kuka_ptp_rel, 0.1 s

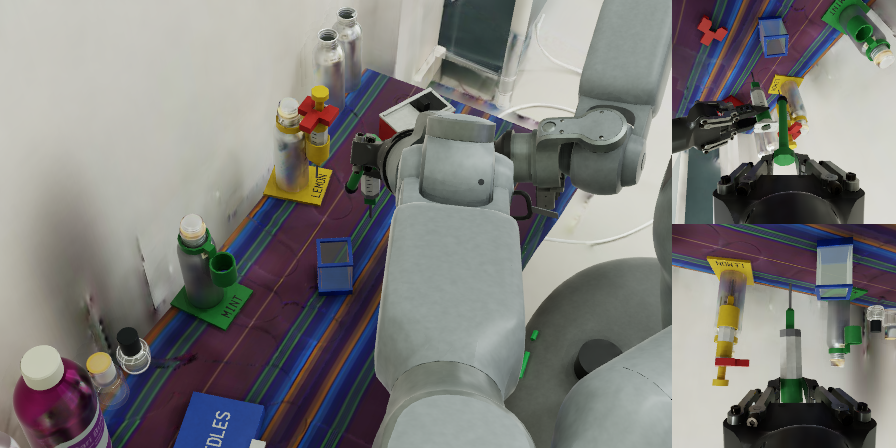R joints 8 45 -89 127 -121 -14 -76, 463 -51 201, 93 27 -27, -30 95 -8, 25. L joints -58 -30 94 -133 88 -25 18, 434 18 319, 52 -58 -62, 82 53 20, 24. Camera 141 676 1068, 29 -55 -78, -89 -46 0

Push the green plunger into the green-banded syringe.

R: PTP_REL {A1 -0.05, A2 0.03, A3 0.04, A4 0.02, A5 -0.02, A6 0.05, A7 -0.05}
R: GRIP(0.0)
L: PTP_REL {A1 -2.08, A2 -1.06, A3 -1.45, A4 2.95, A5 -0.89, A6 -2.21, A7 -6.01}
L: GRIP(0.0)
